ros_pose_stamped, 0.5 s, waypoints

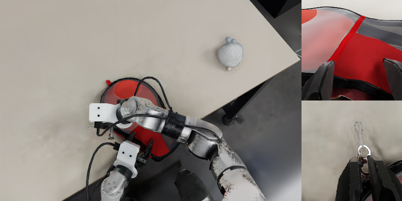R 368 4 35, 32 58 -75, 87 -49 0, 8. L 273 -74 35, 49 -80 -36, -84 -54 4, 50. Camera 110 3 844, 29 -18 -94, -54 -84 0
right_pose: {position: {x: 0.3676, y: 0.0044, z: 0.0353}, orientation: {x: -0.809, y: -0.471, z: -0.304, w: 0.179}}
right_gripper: {position: 0.0076}
left_pose: {position: {x: 0.2729, y: -0.0737, z: 0.0349}, orientation: {x: 0.728, y: -0.384, z: 0.489, w: 0.288}}
left_gripper: {position: 0.0501}

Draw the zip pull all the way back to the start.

right_pose: {position: {x: 0.3650, y: 0.0074, z: 0.0342}, orientation: {x: -0.807, y: -0.471, z: -0.304, w: 0.185}}
right_gripper: {position: 0.0223}
left_pose: {position: {x: 0.2686, y: -0.0699, z: 0.0216}, orientation: {x: 0.746, y: -0.386, z: 0.466, w: 0.279}}
left_gripper: {position: 0.0505}
